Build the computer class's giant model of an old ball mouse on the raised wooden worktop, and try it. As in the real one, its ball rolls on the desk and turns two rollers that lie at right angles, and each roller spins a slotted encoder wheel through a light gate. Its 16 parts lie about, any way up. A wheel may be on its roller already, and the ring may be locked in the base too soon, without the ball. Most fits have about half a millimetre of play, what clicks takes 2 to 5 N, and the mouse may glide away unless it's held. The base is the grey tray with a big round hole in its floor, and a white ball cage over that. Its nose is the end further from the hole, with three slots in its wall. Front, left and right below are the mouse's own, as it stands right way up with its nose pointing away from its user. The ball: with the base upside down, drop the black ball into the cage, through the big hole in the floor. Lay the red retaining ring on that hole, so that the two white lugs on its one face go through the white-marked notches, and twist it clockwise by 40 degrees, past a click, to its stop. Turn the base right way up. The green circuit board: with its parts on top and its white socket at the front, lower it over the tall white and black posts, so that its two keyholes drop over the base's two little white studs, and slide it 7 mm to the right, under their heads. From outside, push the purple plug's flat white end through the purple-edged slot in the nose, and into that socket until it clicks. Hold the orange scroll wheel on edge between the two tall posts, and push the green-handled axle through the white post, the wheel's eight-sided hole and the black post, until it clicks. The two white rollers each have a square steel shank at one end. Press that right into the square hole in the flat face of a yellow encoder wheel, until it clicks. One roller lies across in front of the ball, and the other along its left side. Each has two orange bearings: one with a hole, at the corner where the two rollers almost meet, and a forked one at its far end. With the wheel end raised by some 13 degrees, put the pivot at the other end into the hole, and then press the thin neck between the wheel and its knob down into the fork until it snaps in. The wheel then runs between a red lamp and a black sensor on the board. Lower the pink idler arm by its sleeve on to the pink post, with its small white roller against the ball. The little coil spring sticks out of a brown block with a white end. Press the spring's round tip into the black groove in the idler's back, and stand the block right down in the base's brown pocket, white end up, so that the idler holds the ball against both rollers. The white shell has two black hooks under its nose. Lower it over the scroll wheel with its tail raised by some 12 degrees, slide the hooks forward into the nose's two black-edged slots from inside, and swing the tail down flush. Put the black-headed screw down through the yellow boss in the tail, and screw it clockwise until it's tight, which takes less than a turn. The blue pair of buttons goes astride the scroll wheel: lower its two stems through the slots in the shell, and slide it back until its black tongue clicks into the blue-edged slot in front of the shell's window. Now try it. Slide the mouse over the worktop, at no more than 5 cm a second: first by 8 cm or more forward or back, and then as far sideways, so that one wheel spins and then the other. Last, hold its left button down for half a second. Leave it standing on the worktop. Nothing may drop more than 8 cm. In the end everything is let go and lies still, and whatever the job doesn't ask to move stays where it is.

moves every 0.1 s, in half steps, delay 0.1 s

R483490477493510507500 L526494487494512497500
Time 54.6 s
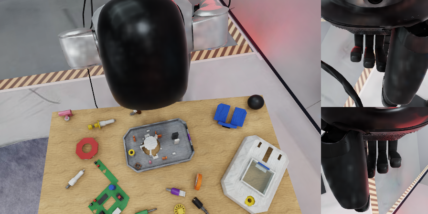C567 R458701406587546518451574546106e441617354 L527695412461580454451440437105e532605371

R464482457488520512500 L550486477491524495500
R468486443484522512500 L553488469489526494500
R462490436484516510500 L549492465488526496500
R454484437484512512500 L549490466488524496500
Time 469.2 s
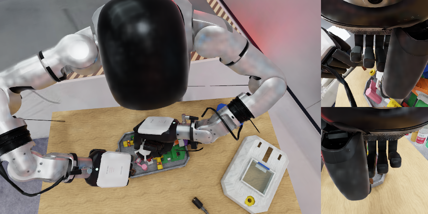C567 R462660275475590537596528496011e418587291 L484666284487597479585500447056e560603308

R535500440492550501495 L497500506500502502488
R522498455492534501495 L497500506500502500495e499492490
R518496458492530501495 L497500504500502500486e500490488
R516498458494528501495 L499502506502502500486
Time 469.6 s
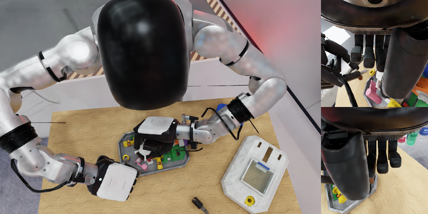C567 R468661269484590541592528473011e418587291 L484666285486597478584500446047e560603308

R518498456494530499495 L501502504502500500495
R511496465494520499495
R506500473492514501495 L501502504502500500484
R505504477492508501495 L502502502502500500484
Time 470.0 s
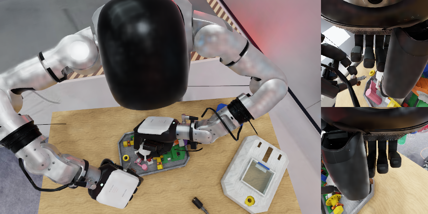C567 R470662266490590543587529461011e418588290 L484666285486597478584500446042e560602307

R505506477492508501495 L502500502502500500484
R503508476492504499495 Le499490490
R501510478492502499495 Le500490488
R499510480492500501495
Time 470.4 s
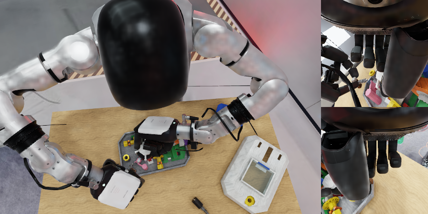C567 R471664266492590543586528458011e418589290 L484666285486597479584501446042e560602307

R499506480492500501495
R499500480492500501495
R497496477492502501495
R497494477492502501495
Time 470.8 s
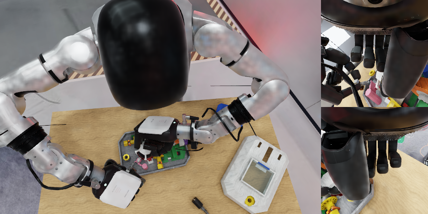C567 R471666266492590543586528458011e419590289 L484666285486597479584501446042e560601306

R497494477492502501495
R497494479492500501495
R499494482494500501495
R498494486
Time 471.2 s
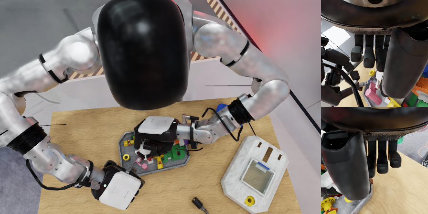C567 R471666265491591542586528457011e419590289 L484666285486597479584501446042e560601306

R499496492
R501498496
hold
hold
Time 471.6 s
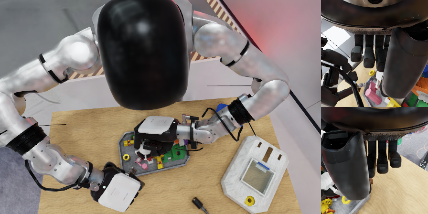C567 R471666263491591540586528456011e419590289 L484666285486597479584501446042e560601306

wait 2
R505502505500502498495
R507506509
R510508512502504498495
R508510515
R508510517
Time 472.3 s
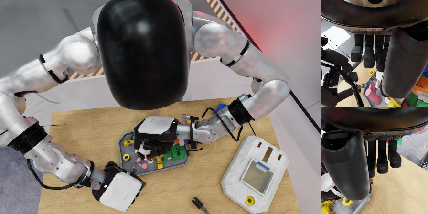C567 R472666264492591540585527455011e419590289 L484666285486597479584501446042e560601306

R507508521
R507508519504502499495
R505508519
R504508517511502493495
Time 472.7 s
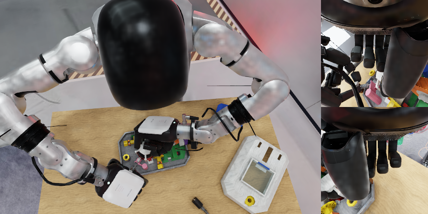C567 R474666266493591541585527455011e419590289 L484666285486597479584501446042e560601306

R505508519518500490495
R504508515522500487495
R500506512522500487495
R501504510522500487495
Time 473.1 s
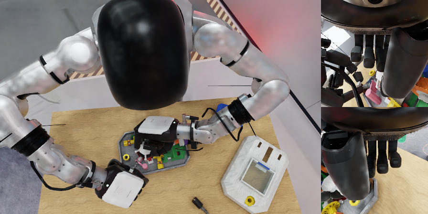C567 R474667267497588548586526457011e420592288 L484666285486597479584501446042e560601306

R501504508522500487495
R501502508515500492495
R501500508509502495495
R501500510
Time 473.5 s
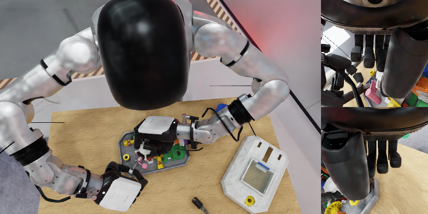C567 R474668267502583555588525459011e422594286 L484666285486597479584501446042e560601306

R501502508
R501502508
R501502510
R501502508
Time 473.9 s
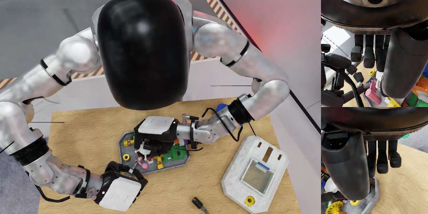C567 R474668267502583556588525459011e422594286 L484666285486597479584501446042e560601306

R501500506
hold
hold
hold
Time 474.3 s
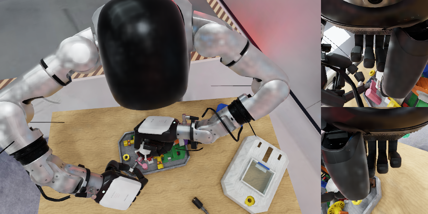C567 R474668268503582556588525459011e422594286 L484666285486597479584501446042e560601306

hold
R500500502498498498495
R500500502499496494495
R502500502497494492495
R502500502497494490495
R502500502497496494495
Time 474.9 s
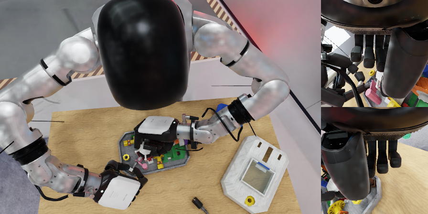C567 R474668268505583556589522460011e422594286 L484666285486597479584501446042e560601306

hold
hold
hold
hold
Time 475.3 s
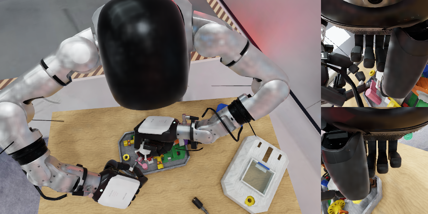C567 R474668268506583556590520460011e422594286 L484666285486597479584501446042e560601306

R502500498502500502495
R500502498503502506495
R501504496505504509495
R501504496505504507495
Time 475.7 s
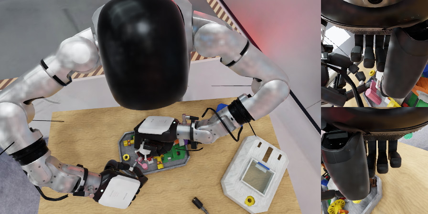C567 R474668268505582556589522460011e422594286 L484666285486597479584501446042e560601306

R502504498
R503504496
R502506498
R500508498
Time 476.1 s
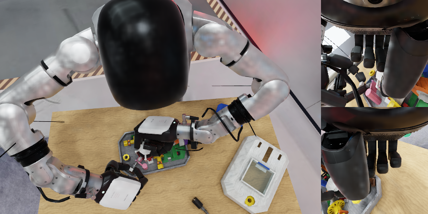C567 R474669268504582558588524460011e423595286 L484666285486597479584501446042e560601306

R500510500
R500512500
R500510500
R500506500
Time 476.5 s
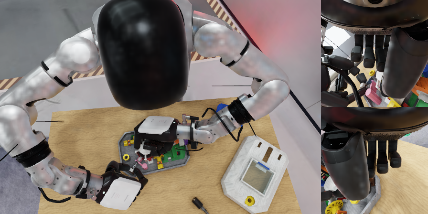C567 R474670268504581558588524460011e423595285 L484666285486597479584501446042e560601306

hold
hold
R498506500
R496508501500500502495
R494510503501502504495
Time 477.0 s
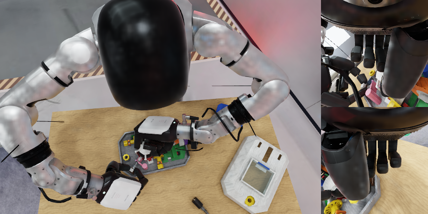C567 R474671268504581558588524460011e423596285 L484666285486597479584501446042e560601306

R492510503
R491510505
R492510503
R496508501
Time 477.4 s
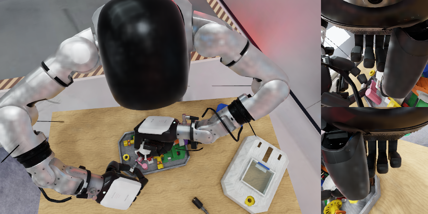C567 R474671268504582558588524460011e423596285 L484666285486597479584501446042e560601306

R500504500500500500495
R500504500
R500504500
R500504500
R500504500
R500504500
R500504500
R500504500
R500504500
R500504500
R500504500
R500504500
R500504500
R500504500
R500504500500500500514
R500502498
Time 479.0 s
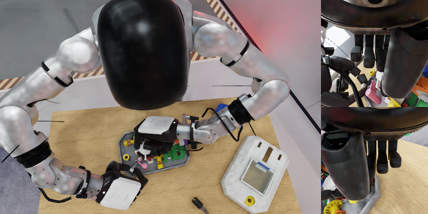C567 R474671268504582558588524460011e423596285 L484666285486597479584501446042e560601306

R500502498500500500510
R500500498
R499496496500502500515
R499496496500502500515
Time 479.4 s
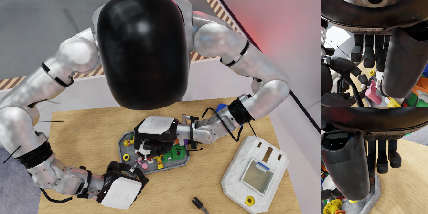C567 R474672268504581558589524460015e424596285 L484666285486597479584501446042e560601306

R499486494500500500509 L500500500500500500514
R499476492500500500505
R495462489500500500505 L500500500500500500509
R494452485498502500505 L498498500e497490490
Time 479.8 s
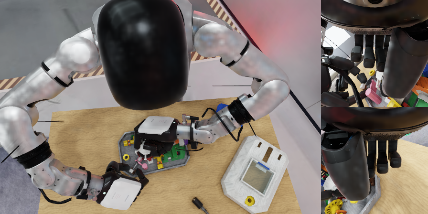C567 R474670268503581559588525461022e423595285 L484666285486597479584501446043e560601305

R493442481 L500498502500500500515e497490490
R493438479 L499498504502500500515
R498456484 L501496504502500500520
R501476492 L500494500500500500516
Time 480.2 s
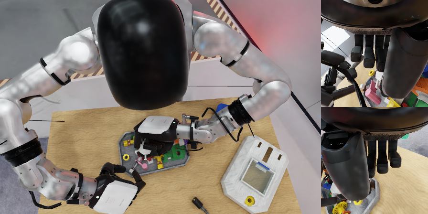C567 R472662265503581558588526460022e422592286 L484666285486597479584501446054e560599304

R503488494 L500482498500500500511
R501490494 L500468498500500500506
R501490492 L515450492500498500505
R501490492 L524438487500498502505
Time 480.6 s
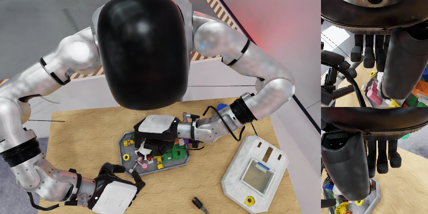C567 R472661265503581559588526460022e421591286 L485663285487597480585500447062e561597305

R501492494 L546452474502484502511
R501494496 L557468470505474505511
L544482474503476505508
L545486468503474505512
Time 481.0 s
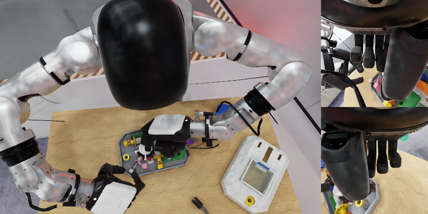C567 R472660265504581558588525459022e421591286 L494657282490598481590501455068e565589309

L554490463503470505512
L553492465504472503508
L556492459502470502511
L563492456504466503511
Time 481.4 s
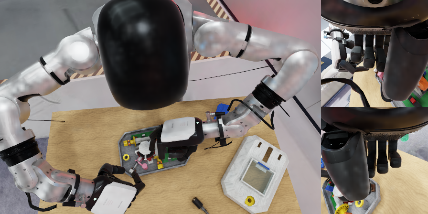C567 R472660265504581558588525460022e421591286 L502656278491598482595503470076e567586313

L558494462502470502508
L560494460502468502512
L568494459502466502511
L564496462502468500507
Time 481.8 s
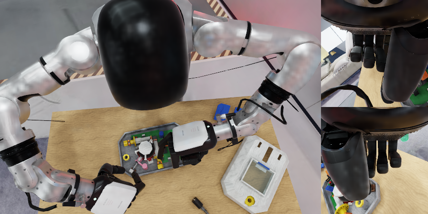C567 R472659265504582558588525460023e421591286 L512655273493598484599505487087e568583315

L568496463504468501511
L574498464504464501511
L567498471504468499507
L570500475504468499507
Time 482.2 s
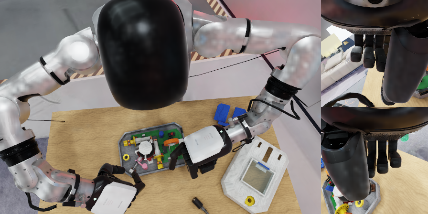C567 R472659265504582558588525460023e421591286 L522655268495599486600506506095e568580317

L580500475504464499507
L572500478502468498506
L576500478502468498505
L583502481504464499500
